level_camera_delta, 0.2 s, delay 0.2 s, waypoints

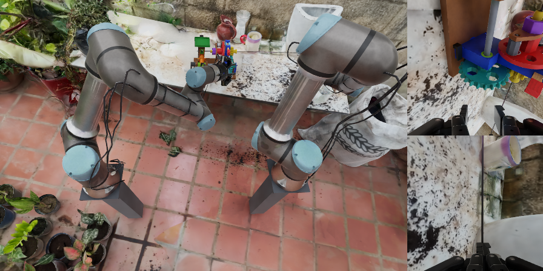R 531 824 980, -5 69 72, 0 -72 69, 3. L 162 818 847, 60 47 65, -5 -79 61, 40. Camera 944, 2 87 50, 100 -2 0

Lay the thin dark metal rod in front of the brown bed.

R500500501500499501527 L499501500500500500500
